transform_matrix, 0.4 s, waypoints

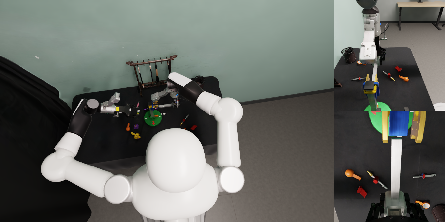R 519 -66 198, 1 -1 -100, 100 5 1, 36. L 448 186 287, 3 -87 -49, -100 -4 0, 44. Camera -40 21 1267, 43 -2 -90, -10 -99 -2
right matrix: -0.054 0.998 0.013 0.519 0.998 0.054 -0.011 -0.066 -0.012 0.012 -1.000 0.198; gripper: 0.036
left matrix: 0.021 -0.999 0.032 0.448 -0.490 -0.038 -0.871 0.186 0.871 0.003 -0.491 0.287; gripper: 0.044

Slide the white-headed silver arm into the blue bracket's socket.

right matrix: -0.045 0.999 0.022 0.521 0.999 0.045 -0.002 -0.063 -0.003 0.022 -1.000 0.200; gripper: 0.000
left matrix: 0.021 -0.999 0.030 0.448 -0.490 -0.037 -0.871 0.186 0.871 0.003 -0.490 0.286; gripper: 0.045
